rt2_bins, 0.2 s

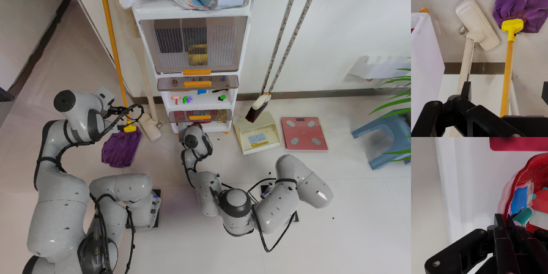R 465 62 95, 74 -8 -67, 67 -4 75, 6. L 349 443 399, 50 0 -87, 0 100 0, 89. Camera -198 22 1136, 47 0 -88, -4 -100 -2

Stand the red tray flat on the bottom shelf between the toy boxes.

0 127 128 128 128 128 128 200 128 128 128 128 128 128 0
